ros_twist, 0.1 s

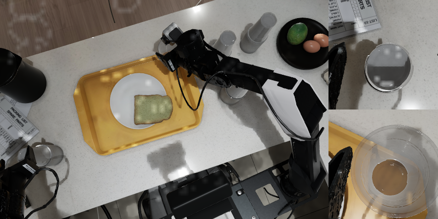R 524 -109 151, 74 22 -64, 28 -96 0, 71. L 384 389 216, 76 7 -65, 9 -100 1, 71. Camera 239 30 865, 16 -7 -99, -40 -92 0

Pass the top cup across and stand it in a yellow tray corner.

right_twist: {linear: {x: -0.018, y: -0.001, z: -0.098}, angular: {x: 0.00, y: 0.00, z: 0.00}}
right_gripper: {position: 0.069}
left_twist: {linear: {x: -0.014, y: -0.004, z: -0.102}, angular: {x: 0.00, y: 0.00, z: 0.00}}
left_gripper: {position: 0.070}
